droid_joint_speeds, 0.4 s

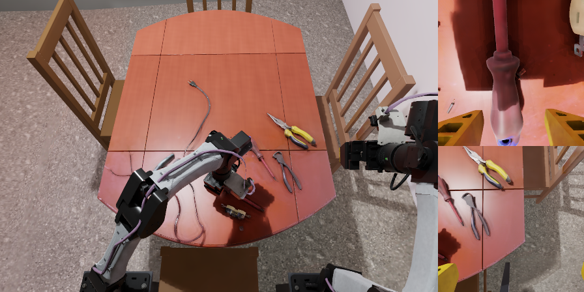R joints -13 76 99 -82 -6 -12, 279 -358 313, 52 -2 -86, 1 -100 2, 94. L joints -46 133 112 -72 -1 76, 308 0 39, -3 4 -100, -85 53 5, 48. Camera -8 -20 876, 48 3 -88, 1 -100 -3

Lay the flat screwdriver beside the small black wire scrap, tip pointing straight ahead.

[0.00, 0.00, 0.00, 0.00, 0.00, 0.00, 0.00, 0.00, 0.04, -0.05, 0.08, 0.00, -0.01, 0.49]
